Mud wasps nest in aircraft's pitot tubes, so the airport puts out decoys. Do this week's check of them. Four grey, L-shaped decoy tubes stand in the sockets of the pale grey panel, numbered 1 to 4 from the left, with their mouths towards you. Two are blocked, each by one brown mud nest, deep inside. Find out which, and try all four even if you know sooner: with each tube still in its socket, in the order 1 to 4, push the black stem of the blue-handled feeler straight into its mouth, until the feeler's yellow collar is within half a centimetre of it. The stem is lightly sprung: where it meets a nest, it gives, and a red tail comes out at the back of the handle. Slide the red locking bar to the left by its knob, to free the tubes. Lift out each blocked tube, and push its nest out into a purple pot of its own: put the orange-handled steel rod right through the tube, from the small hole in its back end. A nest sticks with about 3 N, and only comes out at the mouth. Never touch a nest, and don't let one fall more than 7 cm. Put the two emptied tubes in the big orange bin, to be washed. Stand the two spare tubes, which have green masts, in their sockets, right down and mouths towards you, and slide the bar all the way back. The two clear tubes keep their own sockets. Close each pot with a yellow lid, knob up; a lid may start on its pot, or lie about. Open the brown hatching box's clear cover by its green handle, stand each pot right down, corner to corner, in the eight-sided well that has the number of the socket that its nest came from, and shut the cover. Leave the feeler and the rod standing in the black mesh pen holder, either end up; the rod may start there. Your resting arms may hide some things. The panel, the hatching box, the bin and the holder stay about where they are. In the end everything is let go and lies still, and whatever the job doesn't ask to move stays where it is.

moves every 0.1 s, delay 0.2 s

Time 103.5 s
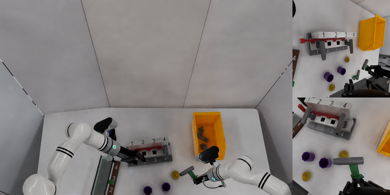C562 R551812317467594506582526551013e616716277 L491777328563577490577437506033e419711287

R469489506504491510490
R473490505502494508490
R473490505502494508490
R468488506504491511490
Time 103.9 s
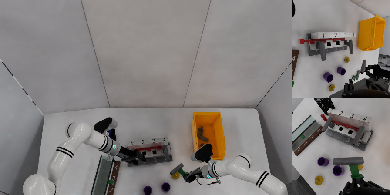C562 R539808319454589506572533561013e614720277 L491777328563577490577437506033e419711287

R473490504503493509490e491515501
R474491504502493508490
R469490504503491510490
R472490504502493509490
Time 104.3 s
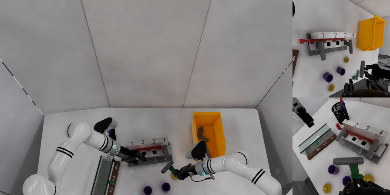C562 R528803321443582504560538570013e611724278 L491777328564577491577437506033e419712287

R473490503502493508490
R472489504502492508490
R473489503502493508490
R484494501501496505490
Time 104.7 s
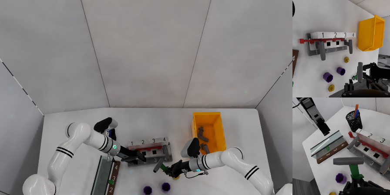C562 R517800323433574501546541578014e606728280 L491777328564577491577437506033e419712287

R487496501501497504490
R487495502501496504490
R486494501501496505490
R488495501501497504490
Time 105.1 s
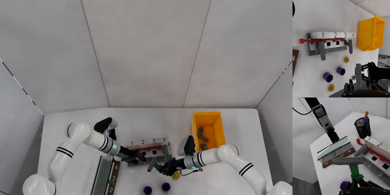C562 R511797324428569497538542582014e601730283 L491777328564577491577437506033e419712287

R491497501500498503490
R492496501
R493497501501498502490
R493497501501498502490
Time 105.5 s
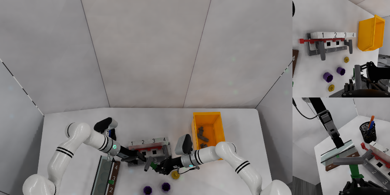C562 R507795325425566495533543584014e597732284 L491777328564577491577437506033e419712287

R493497501500498502490
R493497501
R496498500
hold
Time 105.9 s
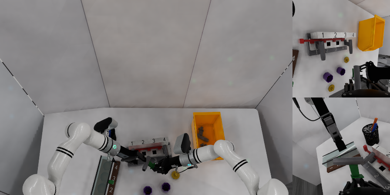C562 R504795325423564494529543585013e595732285 L491777328564577491577437506033e419712287

hold
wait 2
L505506499
L509511499500500499500
L509512498
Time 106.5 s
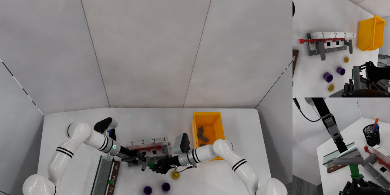C562 R503794325423564494529543586014e595732285 L491777328564576491577437506033e419712287

L506511498
L505509499
L504508498
L505506499
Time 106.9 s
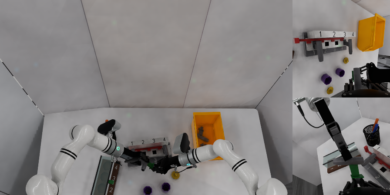C562 R503794325423564494529543586014e595732285 L495781328565576491576436506033e420714287

L503505499
L503505499
L504506499
L503505499
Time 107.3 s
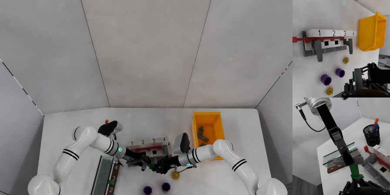C562 R503794325423564494529543586014e595732285 L496783328565576491576436506033e421716287

L501503499499500500466
L499502500499500500466
L500501499500500500479
L500500499500500500483
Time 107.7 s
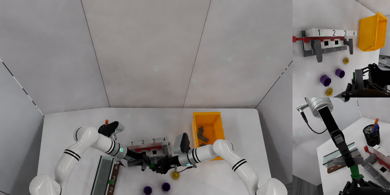C562 R503794325423564494529543585013e595732285 L497784328565576491576436507019e422716287

L500500499500501500483
L500500500500501500483
hold
hold
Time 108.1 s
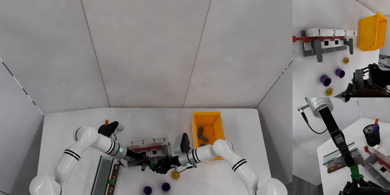C562 R503794325423564494529543585013e595732285 L497784328565576490576436507018e422716287

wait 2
R500500500500500500515
R500500500500500500515
R500500500500500501512
hold
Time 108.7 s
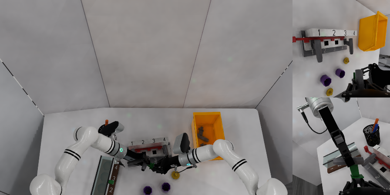C562 R503794325423564494529543585020e595732285 L497784327565576490576436506018e422716287

hold
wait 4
R510493501
R519485502
R526494496502499494511 L503499507504498506490
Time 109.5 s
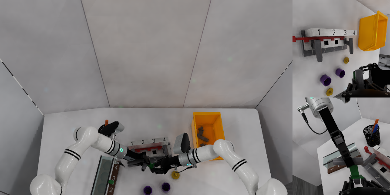C562 R504794325422563493528544585027e596732285 L497784327565576490576436507018e422716288

R528507487503497489511 L507499515508496512490
R529517483504495486506 L509499517510497513490
R527520484504495485500 L507503517509497512490
R520515487504496489500 L506504512507498509490
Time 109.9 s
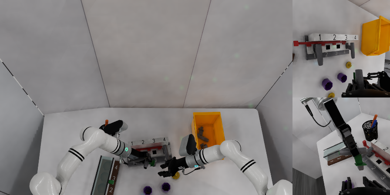C562 R513793321429570492530539587037e602728284 L499785331556583498582444507018e423713289

R520515487504496489500 L507506512507499509490
R524519483504496487500 L507510513508498511490
R520516486504496489500 L508508510507499508490
R520515487504496489500 L508509508506499508490
